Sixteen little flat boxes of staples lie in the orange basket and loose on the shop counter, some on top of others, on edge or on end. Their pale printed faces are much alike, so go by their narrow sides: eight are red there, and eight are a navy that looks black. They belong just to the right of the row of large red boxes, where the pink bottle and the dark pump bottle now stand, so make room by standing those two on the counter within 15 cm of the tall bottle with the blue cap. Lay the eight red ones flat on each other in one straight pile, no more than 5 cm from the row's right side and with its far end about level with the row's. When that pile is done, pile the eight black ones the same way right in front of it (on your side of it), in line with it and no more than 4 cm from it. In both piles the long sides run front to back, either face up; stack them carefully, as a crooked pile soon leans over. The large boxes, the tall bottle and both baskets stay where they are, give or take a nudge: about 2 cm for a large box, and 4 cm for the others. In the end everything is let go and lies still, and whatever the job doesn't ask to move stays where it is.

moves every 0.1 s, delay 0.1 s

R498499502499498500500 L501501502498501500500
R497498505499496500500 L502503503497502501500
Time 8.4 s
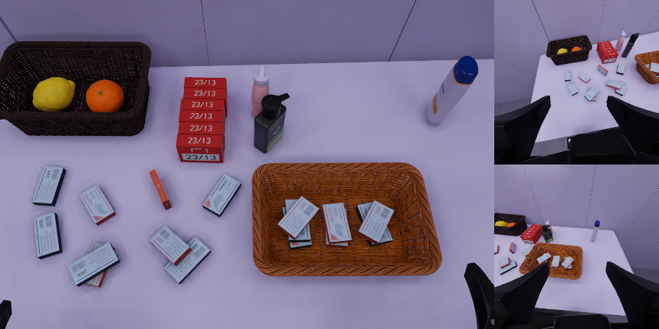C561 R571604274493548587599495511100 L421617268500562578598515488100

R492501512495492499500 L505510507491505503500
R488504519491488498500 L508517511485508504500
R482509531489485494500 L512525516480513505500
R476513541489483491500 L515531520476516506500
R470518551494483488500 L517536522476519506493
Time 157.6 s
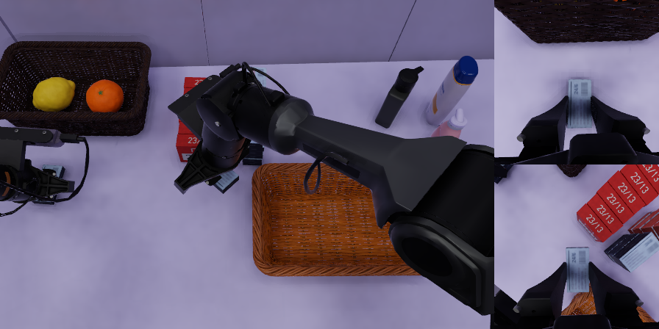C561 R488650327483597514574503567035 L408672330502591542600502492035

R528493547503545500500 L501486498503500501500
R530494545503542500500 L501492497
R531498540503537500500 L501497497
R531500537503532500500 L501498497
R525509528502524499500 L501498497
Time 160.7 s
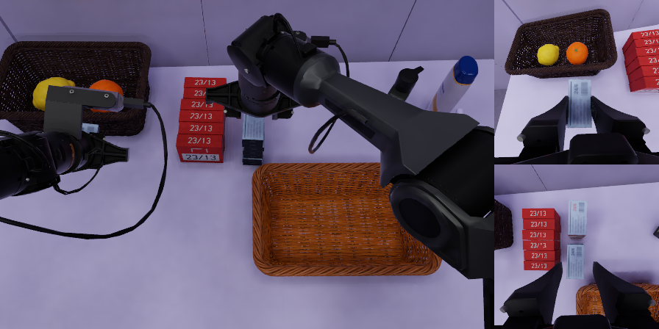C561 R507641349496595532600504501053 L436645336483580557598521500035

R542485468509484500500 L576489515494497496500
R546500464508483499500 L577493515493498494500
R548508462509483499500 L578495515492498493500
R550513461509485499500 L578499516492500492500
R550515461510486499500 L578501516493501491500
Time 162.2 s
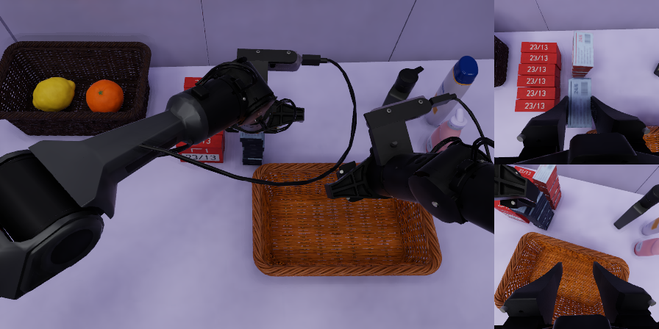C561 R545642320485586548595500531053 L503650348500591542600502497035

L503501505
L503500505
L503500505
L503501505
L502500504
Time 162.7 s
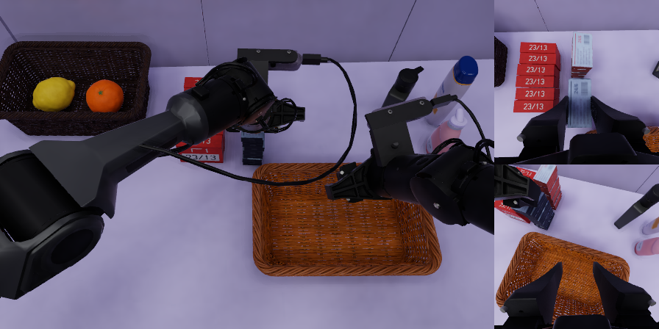C561 R545642320484586548595500531053 L504650349501591542600501497035

L502500504
L501500503
hold
hold
hold
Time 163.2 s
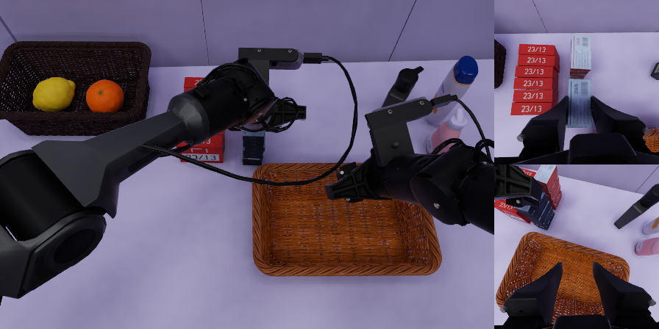C561 R545642320484586548595500531053 L504650349501590543600500497035

hold
L500501500500500500519
L500502499500500500519
L500502499500500500511
hold
L499495498
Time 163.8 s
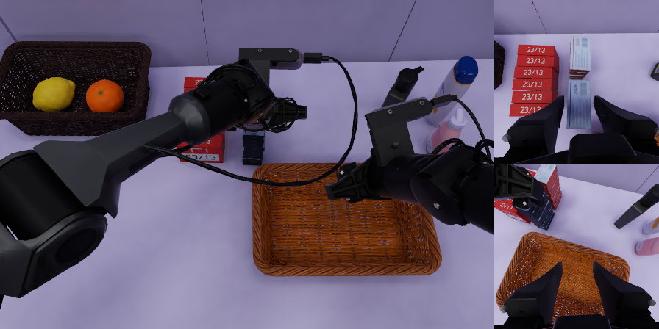C561 R545642320484586548595500531053 L505650350502590544600500497053

L498490498
L496474496501502499500
L493459495503504497500
L476453485503508496500
L459457476502511497500
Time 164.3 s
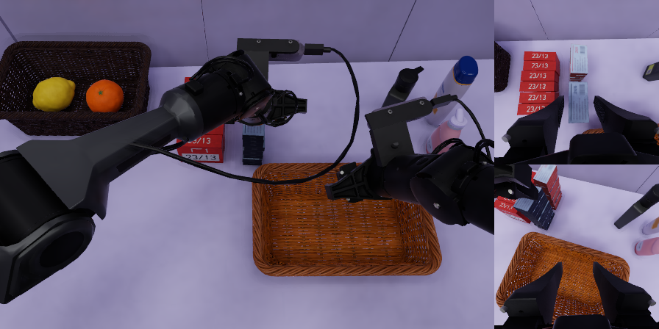C561 R545642320484586548595500531053 L504642349504589546600498494053

L444476468501513499500
L437493464500514500500
L433508460501514501500
L431515459502513501500
L432518460503509501500
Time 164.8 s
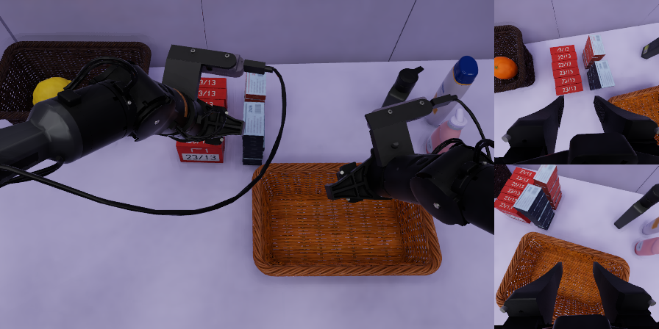C561 R545642320484586548595500531053 L480636335513588545597498476053

L434519461504506501500
L443515466504502501500
L451511471503500501500
L466504480503498500500
L477501486
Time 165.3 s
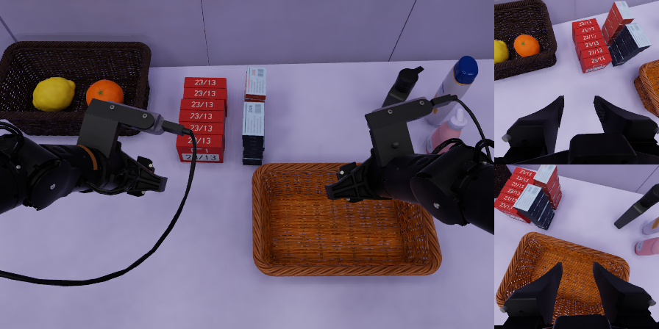C561 R545642320484586548595500531053 L455643321513587548596502470053

L489499492
L495499495
L497500497
L498500497
L498500497
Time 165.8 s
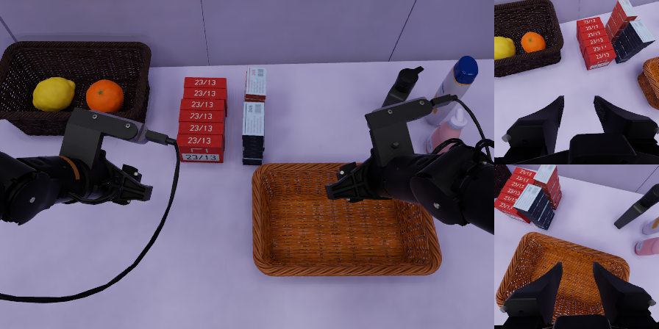C561 R545642320484586548595500531053 L451643319513586549596502471053

L499500497
L499500498
hold
hold
hold
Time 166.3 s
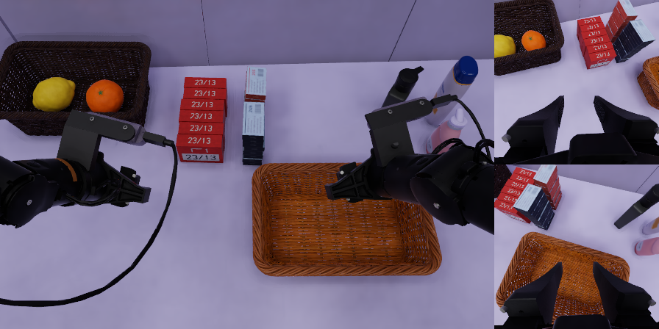C561 R545642320484586548595500531053 L451643318514586549596501471053

hold
hold
hold
hold
hold
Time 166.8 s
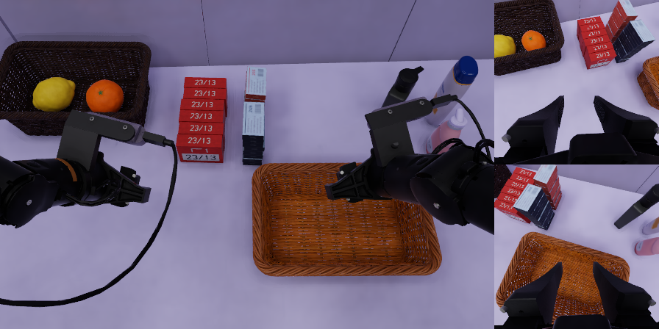C561 R545642320484586548595500531053 L451643318514586549596501471053

hold
hold
hold
hold
hold
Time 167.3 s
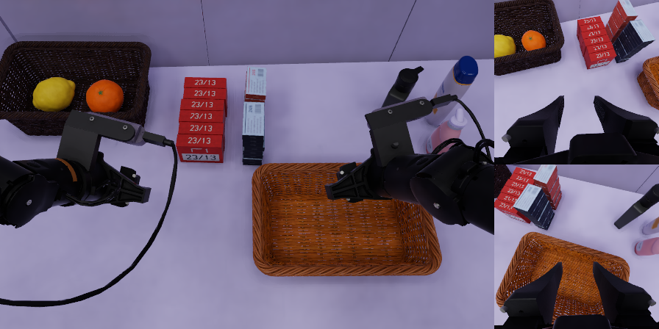C561 R545642320484586548595500531053 L451643318514586549596501471053

done
